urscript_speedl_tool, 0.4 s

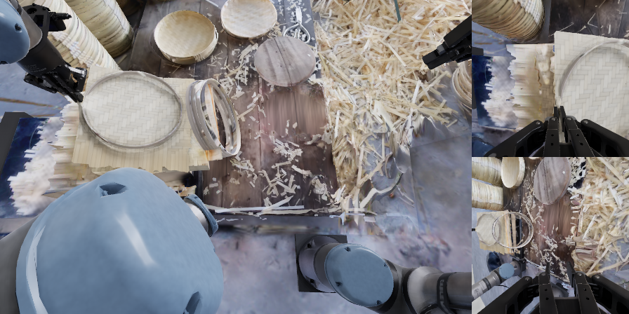R 446 404 382, -60 80 -6, 79 60 8, 31. L -417 466 338, -7 100 -5, 99 7 10, 7. Camera 821, -2 94 34, 100 2 0

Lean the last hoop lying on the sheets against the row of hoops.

speedl(in_tool([0.000, 0.000, 0.000, 0.00, 0.00, 0.00]), a=5) # right
rq_move(163) # right
speedl(in_tool([0.004, 0.029, 0.077, 0.00, 0.00, 0.00]), a=5) # left
rq_move(255) # left
